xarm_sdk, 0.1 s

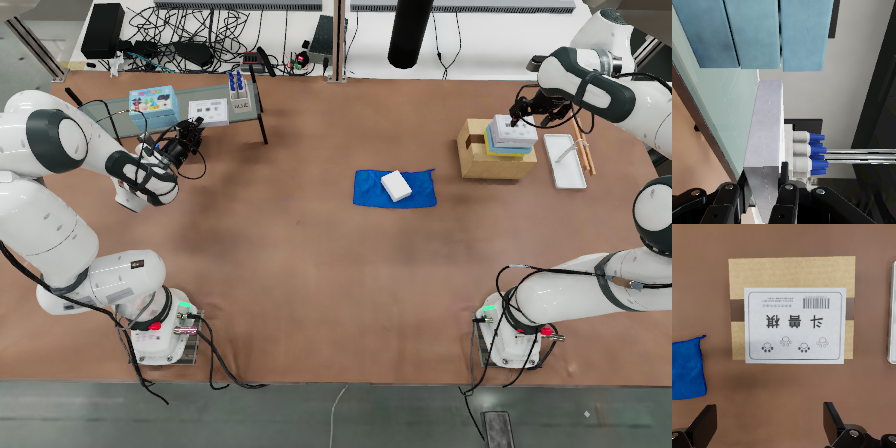R 501 -555 306, 1 3 -100, -1 -100 -3, 88. L 573 454 199, 89 -46 -1, 1 1 100, 25. Camera -204 25 1159, 40 -2 -91, 1 -100 2
right.set_servo_cartesian([501.2, -554.8, 306.0, -178.5, -0.4, -0.4])
right.set_gripper_position(843)
left.set_servo_cartesian([572.9, 454.1, 199.4, 90.6, 0.7, 62.6])
left.set_gripper_position(236)

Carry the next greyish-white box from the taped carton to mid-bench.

right.set_servo_cartesian([498.1, -573.5, 309.2, -180.0, 0.1, -1.3])
right.set_gripper_position(847)
left.set_servo_cartesian([581.6, 463.7, 186.9, 90.3, 0.1, 65.1])
left.set_gripper_position(0)
